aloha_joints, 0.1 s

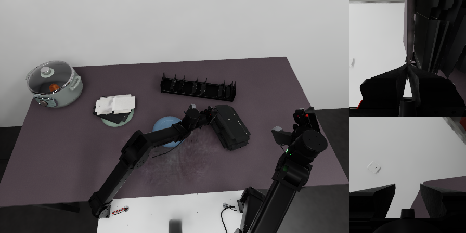R joints -39 39 61 -23 1 -128, 229 -475 422, 80 -60 -5, -42 -49 -76, 44. L joints -51 142 105 25 9 -83, 429 -230 117, 50 -84 -22, -8 21 -97, 1. Camera -97 -3 986, 51 -1 -86, -3 -100 -1
[-0.885, 2.484, 1.839, 0.440, 0.149, -1.457, 0.01, -0.676, 0.685, 1.071, -0.397, 0.025, -2.242, 0.41]

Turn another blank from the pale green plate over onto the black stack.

[-0.883, 2.487, 1.837, 0.437, 0.154, -1.447, 0.00, -0.676, 0.685, 1.071, -0.397, 0.025, -2.242, 0.41]
